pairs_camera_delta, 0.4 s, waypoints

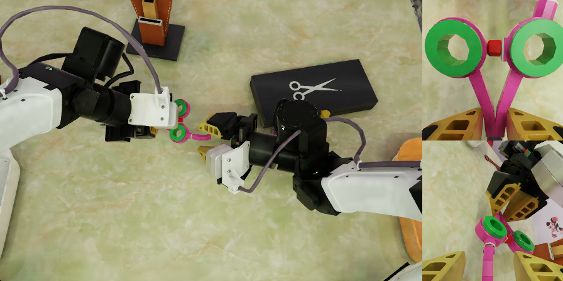R -12 -4 666, -91 -18 37, -2 -89 -46, 39. L -110 -36 701, 49 16 86, -4 99 -16, 18. Camera 707, 4 -42 -91

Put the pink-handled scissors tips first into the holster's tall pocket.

R: position x=-1 y=-1 z=+0 rotation rx=+0.0 ry=+0.3 rz=+0.9 grip=-39 | L: position x=+0 y=+0 z=+0 rotation rx=+0.3 ry=+0.1 rz=+0.1 grip=-18
